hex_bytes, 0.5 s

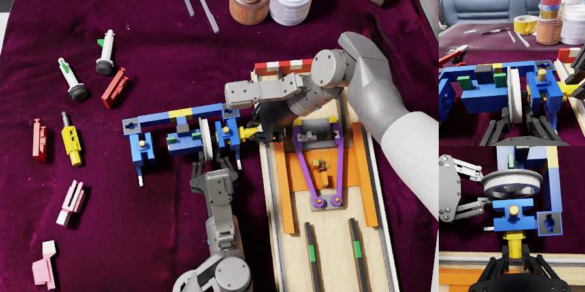R 67 1046 378, -49 87 -8, -16 0 99, 18. L -19 1062 333, -16 25 95, 99 0 16, 23. Camera 1113, 0 95 32, 100 0 0

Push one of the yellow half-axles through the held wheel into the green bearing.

866803839800800800FFF7FD7F68018087FA7FBACC
